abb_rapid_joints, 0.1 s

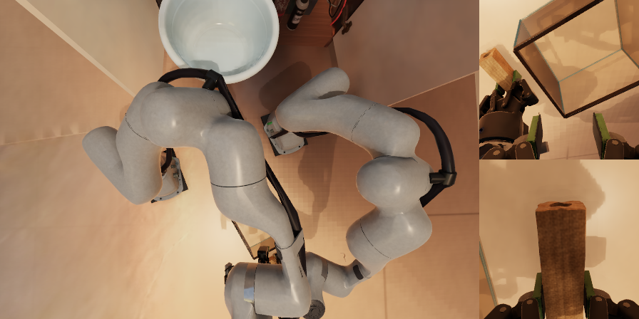R joints 17 -45 137 -106 40 135 -141, -584 -57 35, 0 2 -100, -100 -8 -1, 38. L joints 111 -52 81 -126 74 98 91, -457 1 234, 3 -35 -94, 95 -27 13, 55. Camera -109 41 962, 1 -10 -100, -35 -93 9
T_ROB_R: MoveAbsJ [16.8,-44.8,137.1,-105.9,40.3,134.8,-140.9], vmax, fine, tool0;
T_ROB_R: g_MoveTo 37.9;
T_ROB_L: MoveAbsJ [110.7,-51.5,81.1,-125.6,73.6,98.4,91.2], vmax, fine, tool0;
T_ROB_L: g_MoveTo 54.9;

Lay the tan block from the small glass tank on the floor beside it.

T_ROB_R: MoveAbsJ [15.0,-47.2,138.4,-103.1,40.9,134.7,-141.4], vmax, fine, tool0;
T_ROB_R: g_MoveTo 65.8;
T_ROB_L: g_MoveTo 54.5;
